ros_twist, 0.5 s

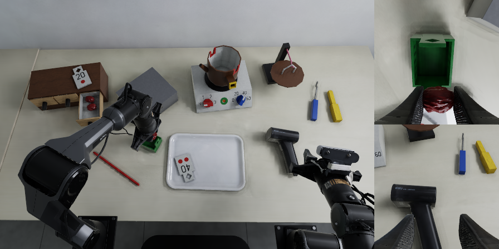R 225 -325 177, 78 -7 -62, -10 -100 -1, 45. L 309 155 87, 2 -1 -100, 92 -38 2, 31. Camera 0 -1 855, 41 5 -91, 5 -100 -3

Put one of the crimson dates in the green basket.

right_twist: {linear: {x: 0.000, y: 0.000, z: 0.000}, angular: {x: 0.00, y: 0.00, z: 0.00}}
right_gripper: {position: 0.046}
left_twist: {linear: {x: -0.001, y: -0.003, z: -0.046}, angular: {x: 0.01, y: 0.00, z: 0.00}}
left_gripper: {position: 0.027}
